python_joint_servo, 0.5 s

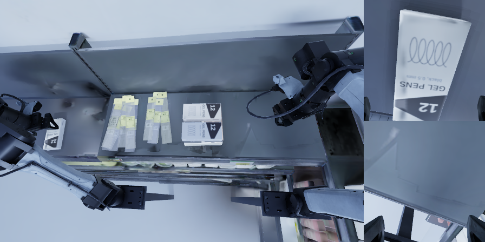R joints 9 86 78 -81 0 -16, 252 -271 165, 0 1 -100, 42 -91 0, 72. L joints 56 128 106 -68 2 39, 246 664 52, 2 -2 -100, 29 -96 3, 98. Camera 11 -2 710, 38 11 -92, 4 -99 -10
right.servo_j([0.157, 1.510, 1.356, -1.417, -0.004, -0.282])
right.gripper.move(0.072)
left.servo_j([0.974, 2.225, 1.843, -1.190, 0.030, 0.678])
left.gripper.move(0.098)

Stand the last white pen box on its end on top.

right.gripper.move(0.073)
left.servo_j([1.166, 1.976, 1.263, -0.491, 0.560, 0.948])
